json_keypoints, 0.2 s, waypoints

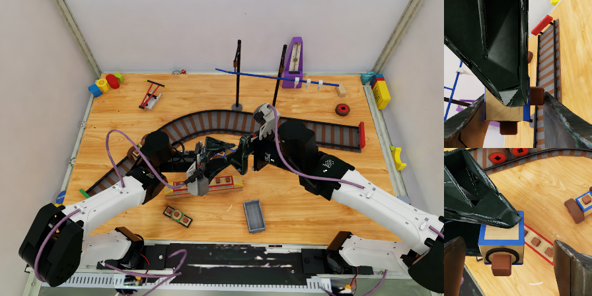R 223 -6 258, 52 78 -33, 67 -62 -40, 71. L 222 11 250, 1 -100 0, -50 -1 -86, 43. Camera -178 10 953, 51 3 -86, 2 -100 -2
{"right": {"points": [160.3, -99.7, 298.0, 192.4, 22.8, 276.4, 253.8, -33.8, 239.6]}, "left": {"points": [220.5, 131.2, 250.4, 206.1, 11.1, 223.3, 237.6, 11.4, 277.3]}}

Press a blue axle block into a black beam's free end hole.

{"right": {"points": [161.5, -98.7, 300.4, 193.8, 23.8, 279.7, 255.4, -32.8, 242.9]}, "left": {"points": [220.4, 131.1, 250.4, 209.2, 11.0, 228.8, 234.2, 11.3, 271.8]}}
